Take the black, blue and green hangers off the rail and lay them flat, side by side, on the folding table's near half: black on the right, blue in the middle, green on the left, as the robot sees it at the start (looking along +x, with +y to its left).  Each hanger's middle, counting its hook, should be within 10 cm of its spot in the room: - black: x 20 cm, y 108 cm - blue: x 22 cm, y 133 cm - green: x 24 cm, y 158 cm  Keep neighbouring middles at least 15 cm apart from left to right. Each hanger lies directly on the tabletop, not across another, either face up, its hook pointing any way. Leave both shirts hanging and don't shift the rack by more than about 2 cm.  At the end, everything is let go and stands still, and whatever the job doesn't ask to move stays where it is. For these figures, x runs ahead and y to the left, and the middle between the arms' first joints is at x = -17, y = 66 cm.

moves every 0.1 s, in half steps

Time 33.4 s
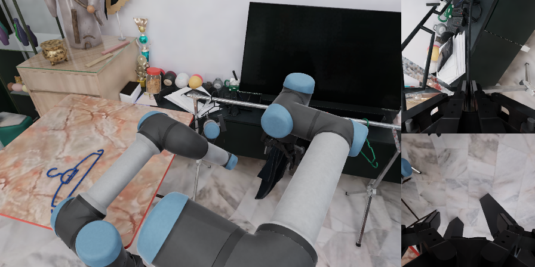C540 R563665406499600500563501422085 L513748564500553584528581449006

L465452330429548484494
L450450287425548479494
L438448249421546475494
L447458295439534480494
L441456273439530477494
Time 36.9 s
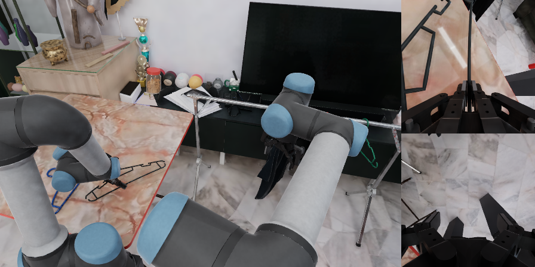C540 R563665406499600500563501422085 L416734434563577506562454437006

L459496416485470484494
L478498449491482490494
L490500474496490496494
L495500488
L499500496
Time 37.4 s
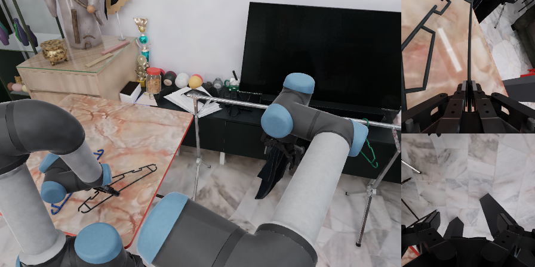C540 R563665406499600500563501422085 L412734425566574509566448446006

hold
hold
hold
hold
L500510503499502499494
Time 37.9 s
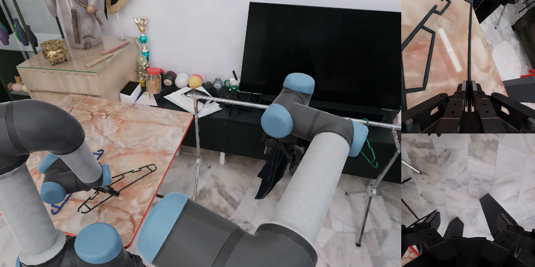C540 R563665406499600500563501422085 L412734425566574510566448446006

L500518503
L500526503
L500532503497502497494
L500526503
L500522503
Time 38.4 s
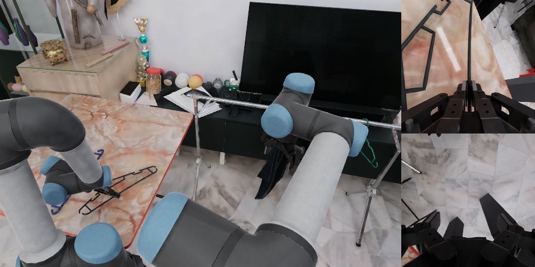C540 R563665406499600500563501422085 L412737425567574509565447446006

L499520501
L499518501
L499516501
L499512501
L499510501
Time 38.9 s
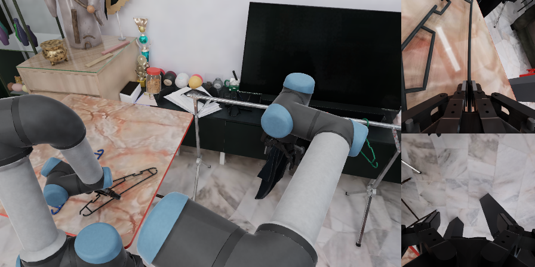C540 R563665406499600500563501422085 L412740426568573508565446446006

L499506501500500500514
L500502500500500500513
L500500500500500500513
L500498500500500500513
L500486500500500500524
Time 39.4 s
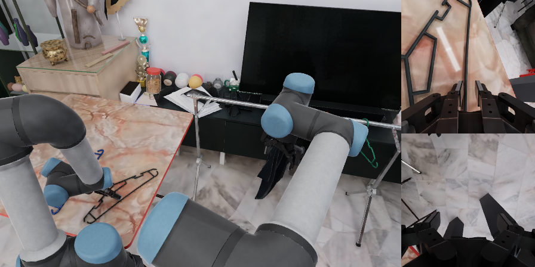C540 R563665406499600500563501422085 L412740426567573508565446446019

L500474500500500500514
L500472500500500500514
L500464500500500500514
L499460501500500500508
L500464503
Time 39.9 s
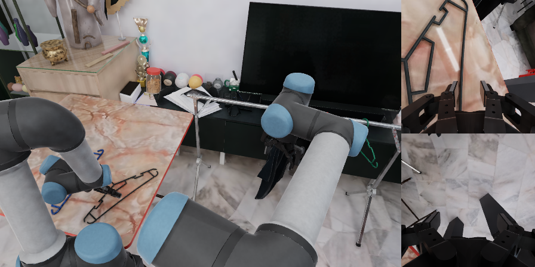C540 R563665406499600500563501422085 L412736425567573509565446446033

L500474503
L500482503
L499490501
L499494501
hold
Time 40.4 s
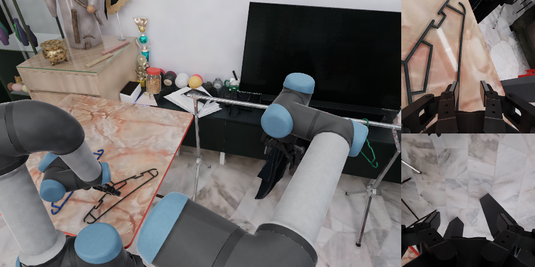C540 R563665406499600500563501422085 L412733426567573509565446447033

hold
hold
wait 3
R504500504
R516498521503496497500
R536498546507490496500
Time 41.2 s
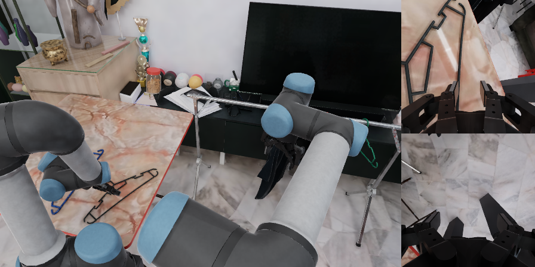C540 R564665407499600501563501422085 L412733426567573509565446446033

R563496578510482493500
R592496611516472491500
R622498643519464485500
R650504669522458483500
R677512693525452477500
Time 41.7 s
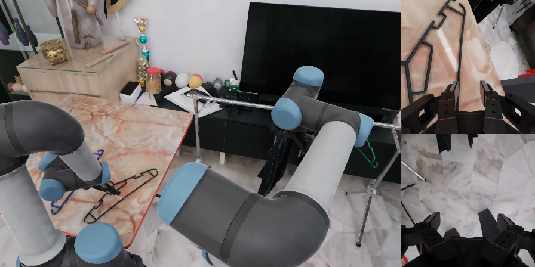C540 R578665423504600509574503433085 L412733426567573509565446446033

R645512655521462481500
R664520667522456477500
R684532679521452473500
R650528642517462477500
R677544660519454470500
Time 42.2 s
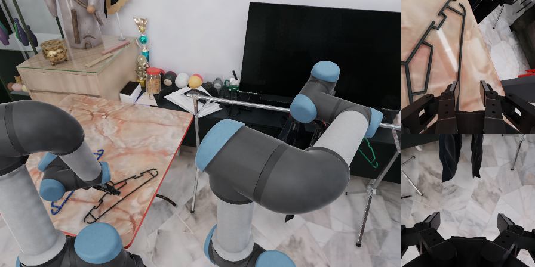C540 R603668449512597521587500452085 L412733426567573509565446446033

R701560671519450464500
R664552637516458470500
R692570650516454464500
R710590652515448457500
R671576620512458465500
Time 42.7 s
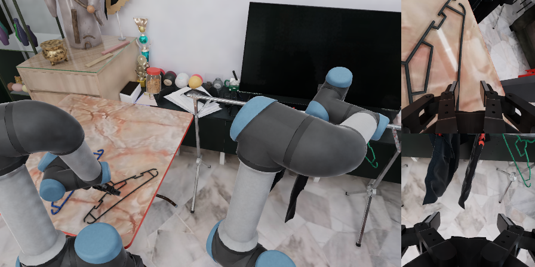C540 R630677471522592534595487473085 L412733426567573509565446446033

R692598626512454457500
R705618622511452450500
R665598596508462458500
R679620594507458451500
R685638586506456446500
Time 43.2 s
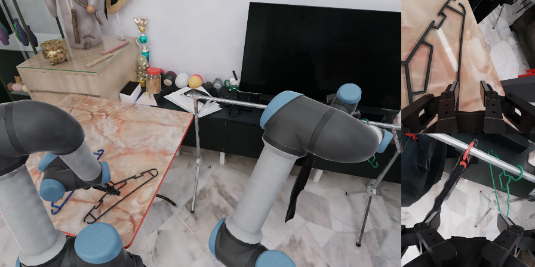C540 R657693488533583544594466494085 L412733426567573509565446446033

R696660579502452439500
R654632560501462450500
R649642546498462448500
R638650534497464446500
R636662522496464442500
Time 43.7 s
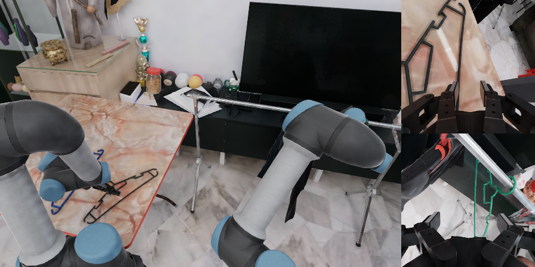C540 R682714497545572553580441513085 L412733426567573509565446446033

R630668512494464440500
R615662501493468442500
R595650492493472447500
R574630487492478456500
R556606484493482463500
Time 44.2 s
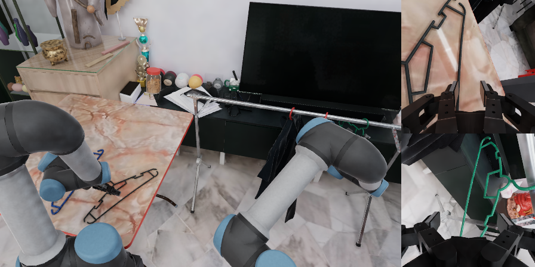C540 R698737498554560559557422526085 L412733426567573509565446446033

R537578488494488473500
R523550490497492481500
R513530494499496490500
R507516496
R504510499
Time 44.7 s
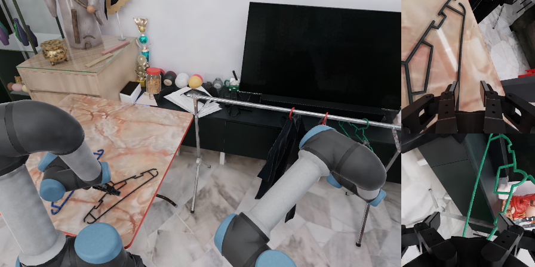C540 R701744497557555560548418530085 L412733426567573509565446446033

R503506500
R503504500
hold
hold
hold
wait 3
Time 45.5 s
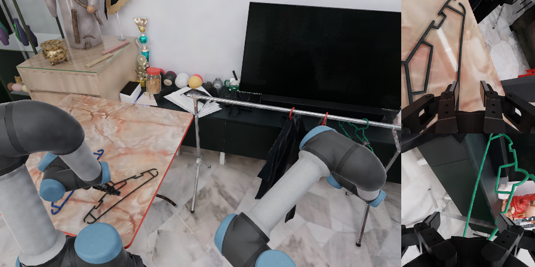C540 R702745497557555561548417529085 L412733426567573509565446446033

R505506506503502497460
R514510512507502493460
R520516519512504489460
R524520524515506487490
R525522528516506485460
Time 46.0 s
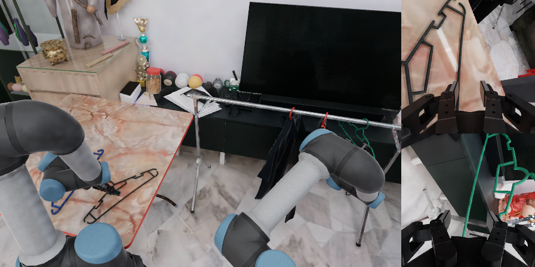C540 R704746498560550562545415525050 L412733426567573509565446446033

R527522530516508485475
R527522530516508485485
R527522530516508485485
R527522530516506485500
R527524530516506485500
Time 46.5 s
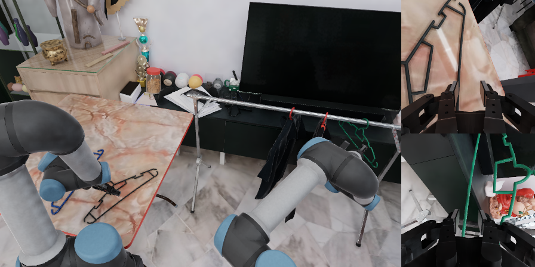C540 R709750503566540563539409516030 L412733426567573509565446446033

R527524530516506485500
R527524530518506487500
R525520528515506489500
R525518528512504492500
R524516527507504493500
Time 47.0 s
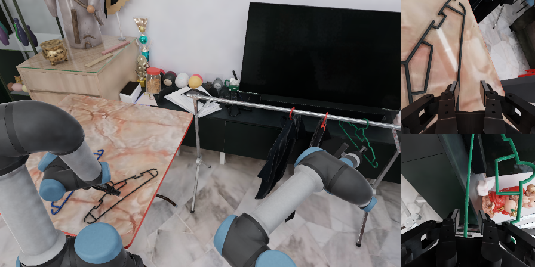C540 R713753507570531564534406508030 L412733426567573509565446446033

R524514527504502496500
R524514527
R524514527
R517510519500500500470
R512506513500500500470
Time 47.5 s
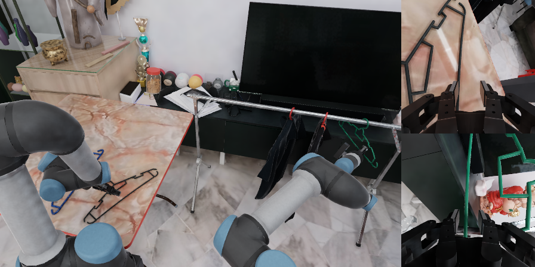C540 R717755510571529564532405507030 L412733426567573509565446446033

R505502509500500500470
R503500506
R501498504500500500484
R500498503500500500494
R497492500500500500494
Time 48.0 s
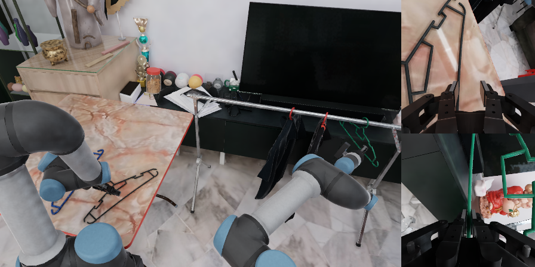C540 R718754511571528564532405506006 L412733426567573509565446446033

R493488498500500500494
R492482494
R492476491
R492472485
R492468483
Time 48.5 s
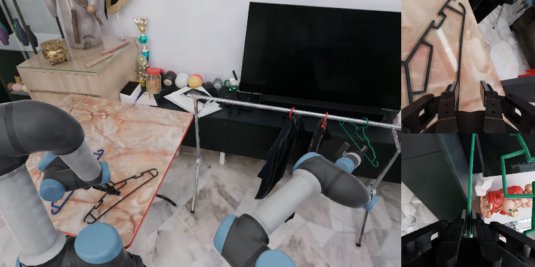C540 R717753510571529564532406507006 L412733426567573509565446446033

R493466477
R491466473
R490464471
R490464468
R489464467
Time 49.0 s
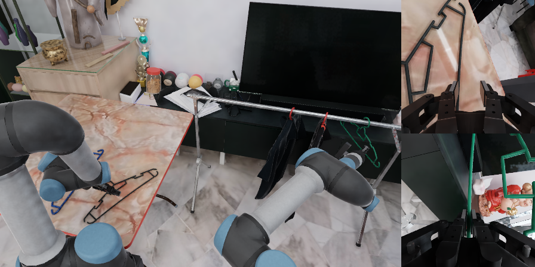C540 R715750505571529564532406507006 L412733426567573509565446446033

R489464467
R493470474
R495476483
R498482491
R499484496
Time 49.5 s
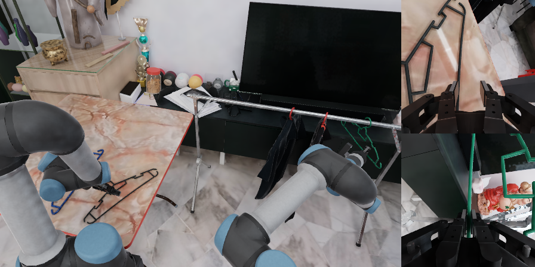C540 R714747502571529564532406507006 L412733426567573509565446446033

R500488500
R500492500
R501496501
hold
hold
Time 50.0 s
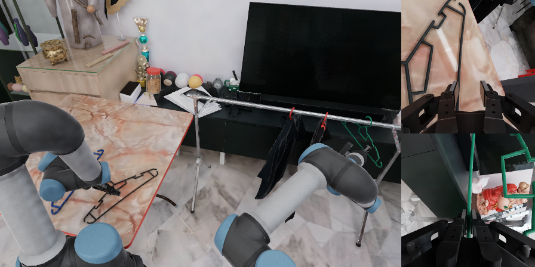C540 R714746502571528564532405506006 L412733426567573509565446446033

hold
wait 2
R500506500
R500506500
R499508499
R499506499
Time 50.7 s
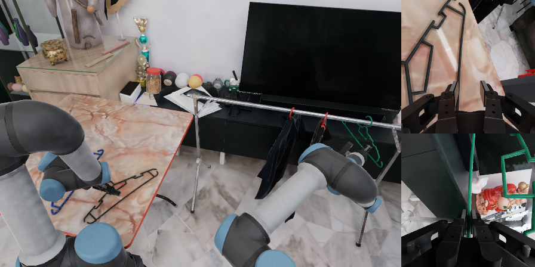C540 R714745502571528564532405506006 L412733426567573509565446446033

R499506499
R499504499
hold
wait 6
R502496496498498504494
R507494481494492517494
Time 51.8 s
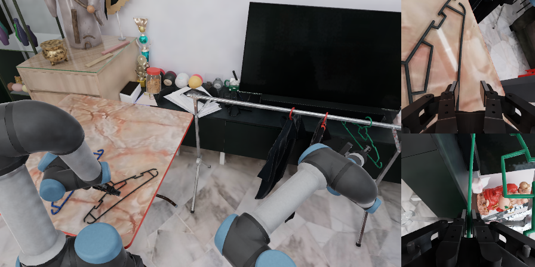C540 R714747501571529564532406507006 L412733426567573509565446446033

R506486456487484533494
R497474422483476553494
R475462385482468570494
R441446354487466584494
R404432334494466592494
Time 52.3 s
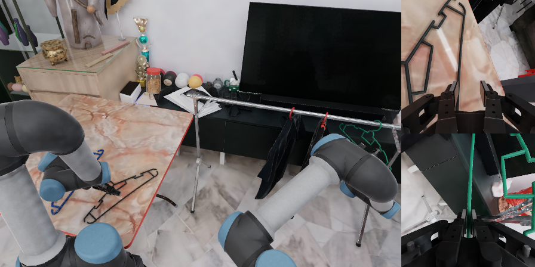C540 R712744489551552569556419520006 L412733426567573509565446446033

R377420328502470592494
R369416343509476584494
R386426377509484567494
R418444418508490544494
R450462454506496527494
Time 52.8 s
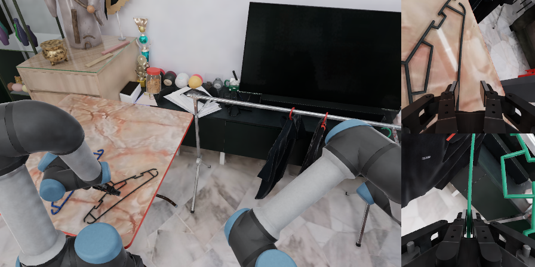C540 R696735468519564574580446527006 L412733426567573509565446446033

R474474477504498513494
R488484489503500506494
R496488496
R499490499
R500490500
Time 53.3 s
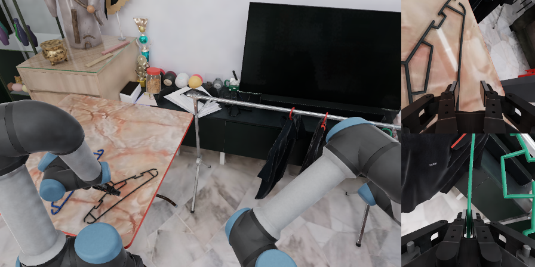C540 R693733466516564575582449526006 L412733426567573509565446446033

R501492501
R501496501
hold
hold
R487500512500498500494
R450494543499490501494
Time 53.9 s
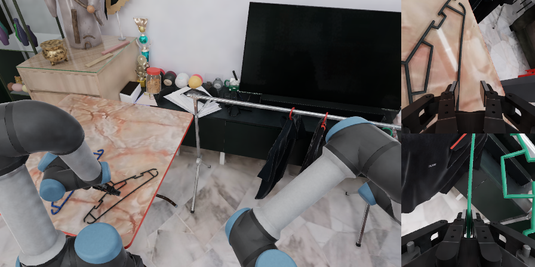C540 R693732466516564575582449526006 L412733426567573509565446446033

R387486589496480504494
R306478638493466507494
R325482623494470505494
R256474651493460507494
R309482611494468505494
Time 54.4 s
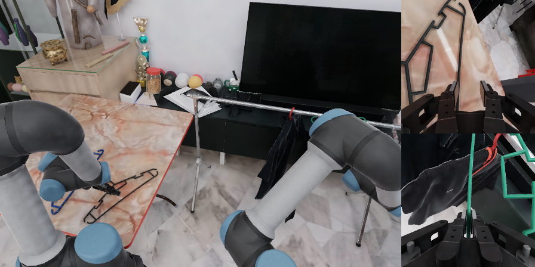C540 R670729483503566575579452539006 L412733426567573509565446446033

R230474634490456507494
R285480600491466505494
R194472618488452505494
R256478588491464505494
R162472595488450505494
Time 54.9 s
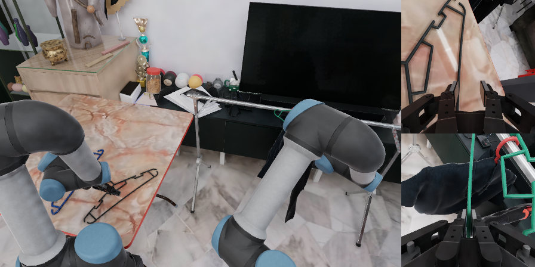C540 R632725500486569571571457556006 L412733426567573509565446446033

R235478567490460504494
R298484545493470504494
R219478538490458504494
R279484524491468502494
R166474516487450504494
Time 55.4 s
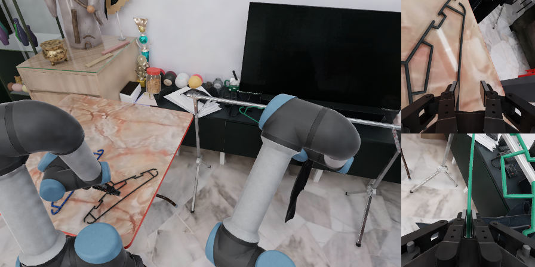C540 R594722509471572563559461571006 L412733426567573509565446446033

R232480505489460502494
R295486500491470502494
R226480478489458502494
R286486478492468500494
R191478448487452501494
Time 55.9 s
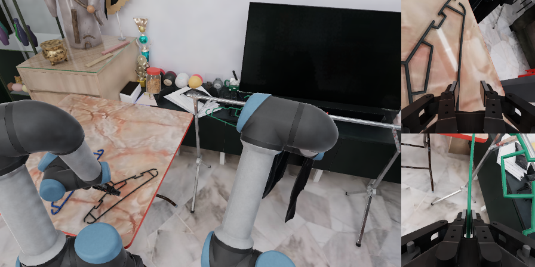C540 R555718508459575552544466583006 L412733426567573509565446446033

R255482452490462501494
R194478418487452501494
R267484430492462500494
R226480400487454498494
R294486419490466498494
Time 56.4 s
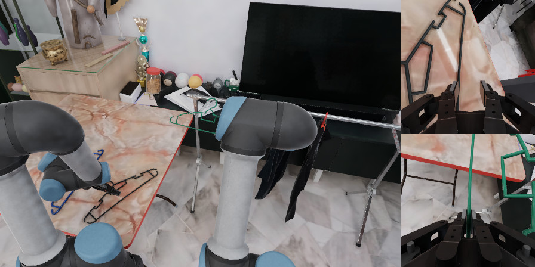C540 R515715499449577538525471592006 L412733426567573509565446446033

R270484392490460498494
R270484377489460497494
R318488397492468497494
R335488398492470497494
R378492419493476498494
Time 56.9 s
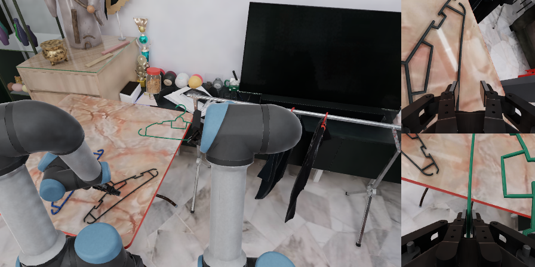C540 R485712484444579524507476597006 L412733426567573509565446446033

R415496442496482498494
R448498463497488500494
R473502479499494499494
R486502488
R493502493
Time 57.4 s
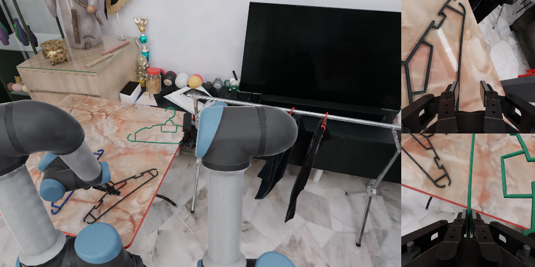C540 R477712478443580520502477597006 L412733426567573509565446446033

R496504496
R497504497
hold
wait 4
L503500506504506504500
L506496522515518516500
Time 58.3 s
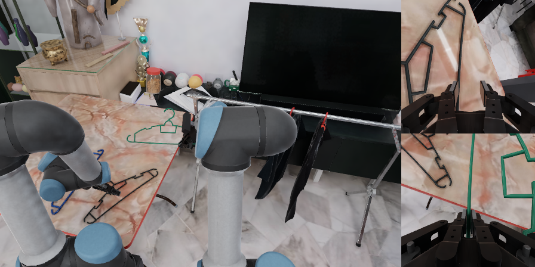C540 R476712477443580520501477597006 L412733426567574508565447446033

L513488547528538534500
L523472579548560553500
L537450615567580571500
L553420649584594583500
L575384672597598590500
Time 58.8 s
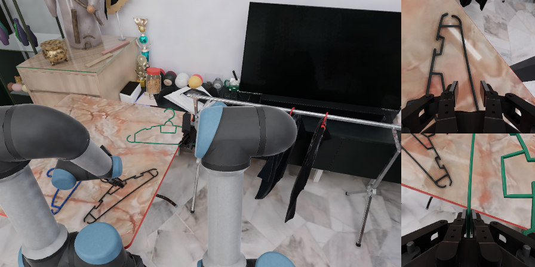C540 R476712477443580520501477597006 L416728438547588511553482417033

L598350683605598589500
L583370643583574565500
L597352631582566558500
L600346614577556549500
L599348597571548543500
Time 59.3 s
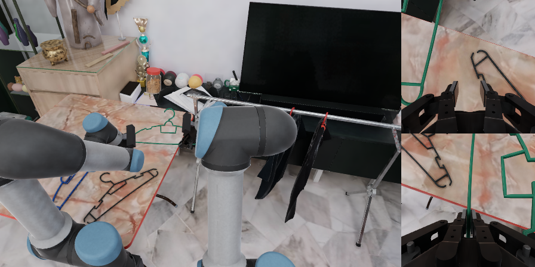C540 R477712477443580520501477597006 L429708460524589538513536408033

L584370575559538533500
L560406548541526522500
L538440527525514513500
L521468514514508506500
L511482509508504503500
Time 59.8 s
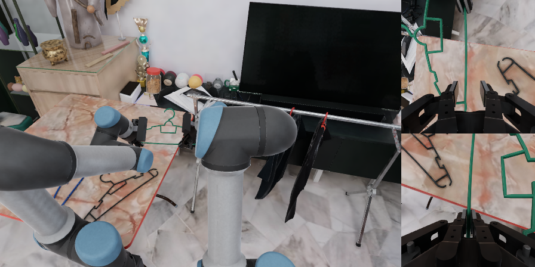C540 R477712477443580520501477597006 L437695468520582553496555416033

L507490505
L503494503
hold
hold
hold
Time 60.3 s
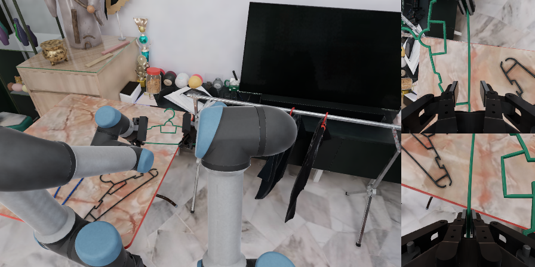C540 R477712478443580520501477597006 L438694468520581555494557418033

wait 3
L501512504
L504520510
L506528516
L507534520
L507538523
L509540525
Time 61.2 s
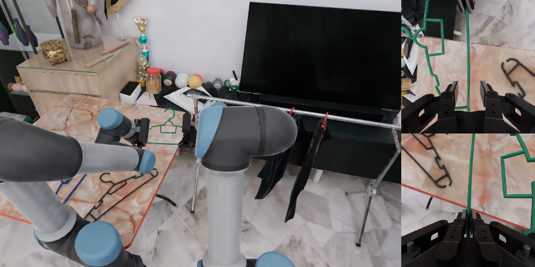C540 R477712478443580520501477597006 L439698470520581555494556418033

L509540525497500500500
L510538526
L509538527
L509536527
L509536527
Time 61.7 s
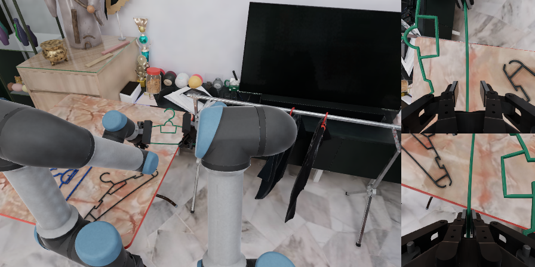C540 R477712478443580520501477597006 L440704474520582554494556417033

L507534526
L506532524
L506532524
L506530524
L507530523
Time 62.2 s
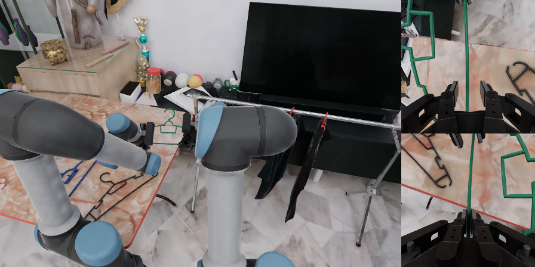C540 R477712478443580520501477597006 L442709477520582553494555417033

L505522517500500500467
L504516513500500500467
L501508510500500500467
L501504507
L500502506501500499474
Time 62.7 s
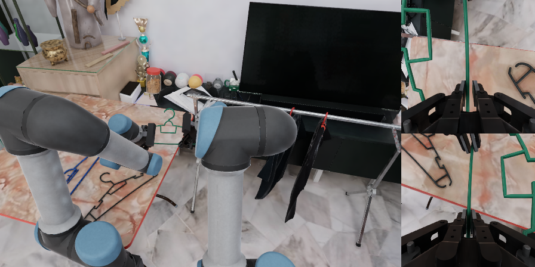C540 R477712478443580520501477597006 L442711479520582554494555417009

L498500504501500499488
R500498500501500501524 L500500503500500500494
R500498500501500501524 L499500501500500500494
R501498499501500501524 L499500501500500500494
R501498499500500500524
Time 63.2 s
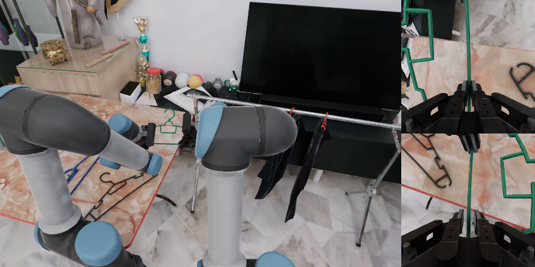C540 R477712478443580520501477597023 L442711479520582554494556417006

R507490496500500500523
R512484495500500500510
R514480495500500500510
R516478494500500500510
R517478492
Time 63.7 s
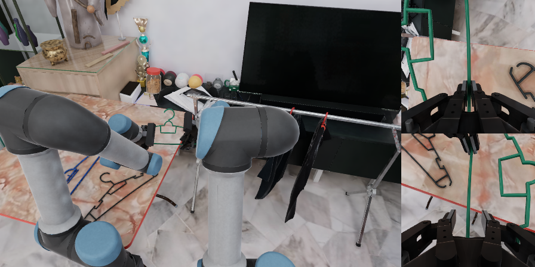C540 R478710477443579520501476597040 L442711479520582554494556417006

R517480492
R516482494
R514482495
R513484494
R512484495
